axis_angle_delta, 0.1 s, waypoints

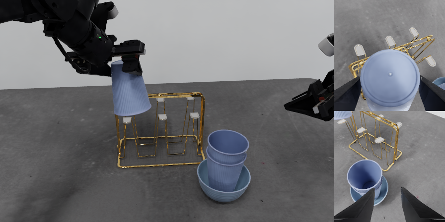R 204 -229 253, 65 49 -57, 61 -80 0, 30. L 345 77 264, 56 -44 -71, -45 -87 19, 63. Camera -199 37 482, 86 -8 -50, -9 -100 0

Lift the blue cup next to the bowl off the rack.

right position: 0.3 0.6 0.2; rotation: 0.68 -0.54 0.49 2.5; gripper: 3.1
left position: -0.6 -0.6 0.1; rotation: -0.80 0.59 0.12 12.0; gripper: 2.3
